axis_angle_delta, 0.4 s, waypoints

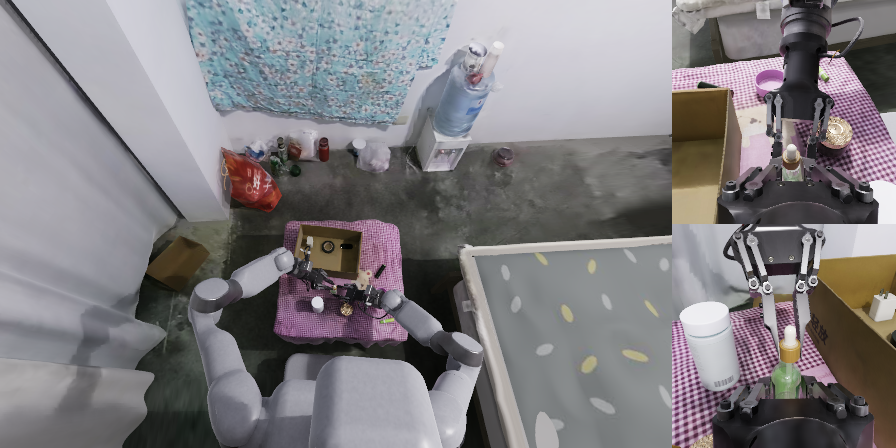R 467 36 37, 23 83 -50, 97 -26 0, 30. L 468 33 85, -11 -71 -70, -99 15 0, 19. Camera 78 26 1446, 46 1 -89, 7 -100 2

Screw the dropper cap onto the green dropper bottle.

right position: 0.0 0.0 0.0; rotation: 0.95 0.15 -0.28 0.1; gripper: 2.5
left position: -0.1 0.1 -0.7; rotation: 0.28 -0.64 0.72 0.5; gripper: 3.7
